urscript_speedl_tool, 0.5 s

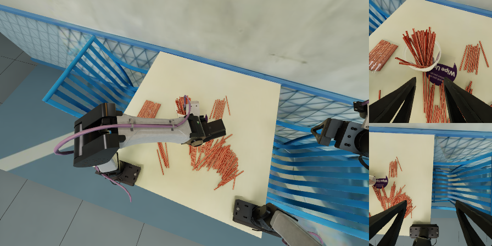R 421 381 118, 14 89 44, 96 -1 -29, 90. L 26 586 258, -6 71 70, 100 1 9, 49. Camera 699, 0 93 38, 100 0 0

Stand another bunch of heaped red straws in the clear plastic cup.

speedl(in_tool([0.000, 0.000, 0.000, 0.00, 0.00, 0.00]), a=5) # right
rq_move(0) # right
speedl(in_tool([-0.090, 0.011, 0.023, -0.12, -0.40, 0.07]), a=5) # left
rq_move(112) # left
